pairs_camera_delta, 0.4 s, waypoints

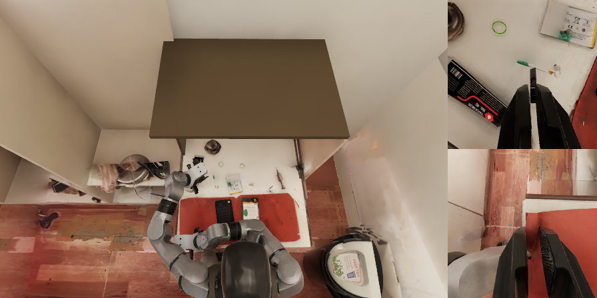R -153 381 934, -60 39 70, -5 -89 45, 10. L -84 123 1010, 55 4 84, 49 80 -36, 4. Camera 1055, 1 -43 -90

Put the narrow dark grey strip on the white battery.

R: position x=-7 y=+5 z=+20 rotation rx=-0.4 ry=+10.9 rz=-3.9 grip=-10 | L: position x=+15 y=-1 z=+3 rotation rx=+0.3 ry=+0.3 rz=+2.3 grip=-4
